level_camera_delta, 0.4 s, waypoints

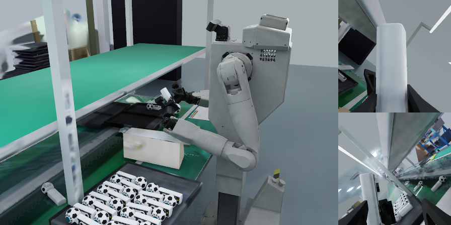R 9 569 1885, -72 -31 -62, -61 72 33, 60. L 2 558 1747, 1 -38 93, 77 -59 -25, 29. Camera 903, 0 34 94, 100 0 0

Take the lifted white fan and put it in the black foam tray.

R506488480495499504499 L499499521498502490471
